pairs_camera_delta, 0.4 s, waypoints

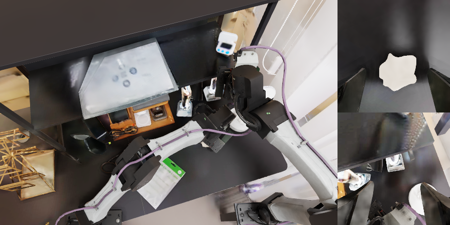R 205 -101 746, 1 -61 79, 100 -1 -1, 65. L 163 110 934, 30 14 94, 70 64 -32, 84. Camera 907, -2 -44 -90

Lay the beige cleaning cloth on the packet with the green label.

R: position x=+0 y=+0 z=+0 grip=-1 | L: grip=-79
